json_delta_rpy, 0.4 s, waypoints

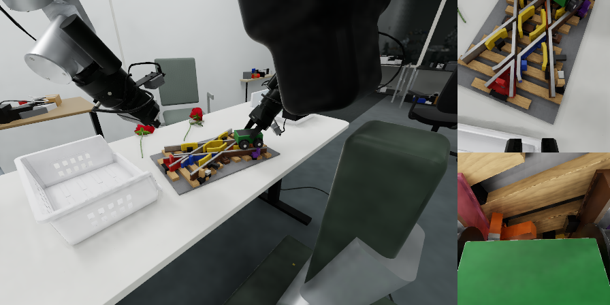R 228 -129 97, 32 51 -80, -85 53 0, 72. L 243 273 242, 14 -60 -79, -97 -22 0, 16. Camera -295 509 447, 62 -62 -48, -70 -71 0

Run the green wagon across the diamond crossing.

{"right": {"position": {"x": 85.0, "y": 133.7, "z": -5.5}, "rotation": {"roll": -0.6, "pitch": 0.4, "yaw": 0.0}, "grip": 0.73}, "left": {"position": {"x": -0.1, "y": 0.0, "z": 0.0}, "rotation": {"roll": 0.1, "pitch": 0.0, "yaw": 0.1}, "grip": 0.17}}
